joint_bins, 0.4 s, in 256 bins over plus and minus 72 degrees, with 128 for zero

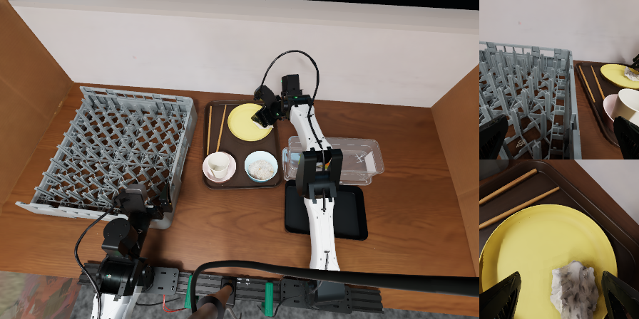R joints 11 154 141 -44 -30 -37, 607 -58 83, 37 58 -72, 83 -55 -1, 70. L joints -3 1 0 -10 -1 -5, 242 246 176, 99 0 -15, 1 -100 7, 91. Camera 4 -24 849, 46 3 -89, 8 -100 1

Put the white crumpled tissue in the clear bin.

129 135 138 127 137 122 196 128 128 128 128 128 128 255
